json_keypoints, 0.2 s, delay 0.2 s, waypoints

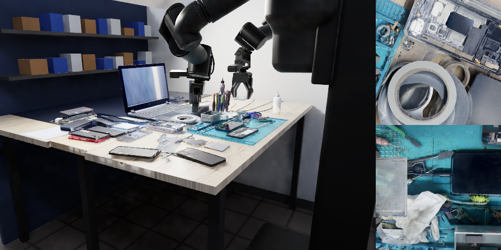R 269 -247 121, -1 0 -100, 100 -1 -1, 63. L 388 -1 92, 16 -7 -98, 38 -92 12, 7. Camera -266 1089 352, 52 -82 -26, -84 -54 0
{"right": {"points": [269.4, -247.4, 240.8, 227.0, -246.9, 121.1, 310.5, -247.6, 120.6]}, "left": {"points": [368.5, 7.3, 210.5, 392.8, -13.5, 94.0, 382.5, 11.7, 90.6]}}

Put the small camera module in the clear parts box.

{"right": {"points": [268.5, -248.1, 240.7, 228.9, -247.5, 120.7, 308.2, -247.2, 120.8]}, "left": {"points": [363.1, -34.7, 206.8, 381.2, -61.6, 90.8, 377.4, -42.3, 87.4]}}
